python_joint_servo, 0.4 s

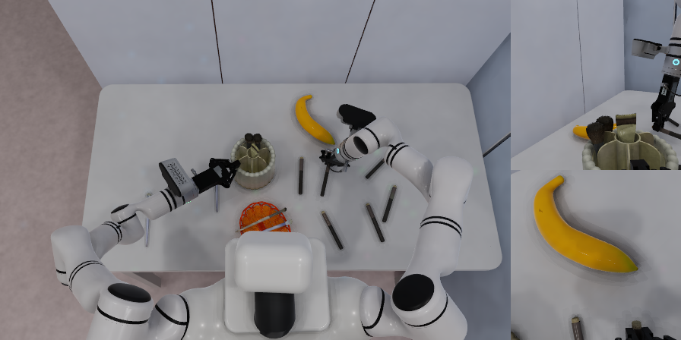R joints 58 86 -148 -56 83 50 51, 438 -203 44, 18 12 -98, -27 -95 -17, 10. L joints -28 -92 155 50 157 -46 -208, 411 65 126, 53 -81 -25, -84 -54 0, 0. Camera -35 30 1269, 35 -1 -94, -3 -100 0
right.servo_j([1.014, 1.496, -2.581, -0.971, 1.444, 0.879, 0.897])
right.gripper.move(0.010)
left.servo_j([-0.482, -1.600, 2.703, 0.877, 2.746, -0.802, -3.625])
left.gripper.move(0.000)

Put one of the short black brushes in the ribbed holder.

right.servo_j([0.673, 1.227, -2.470, -1.586, 1.184, 0.488, 0.761])
right.gripper.move(0.000)
